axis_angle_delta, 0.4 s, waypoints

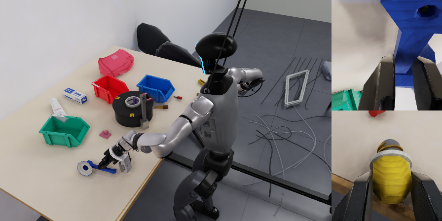R 153 -283 19, 81 50 -30, 52 -85 -2, 27. L 292 375 25, 52 48 -71, -29 88 38, 14. Camera -285 827 881, 40 -66 -64, -85 -52 0

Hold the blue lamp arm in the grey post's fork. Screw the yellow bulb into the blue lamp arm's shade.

right position: 7.4 4.3 5.8; rotation: -0.63 -0.74 0.22 26.7; gripper: 0.0
left position: -0.3 -4.1 4.7; rotation: -0.93 -0.12 0.34 24.2; gripper: 0.0
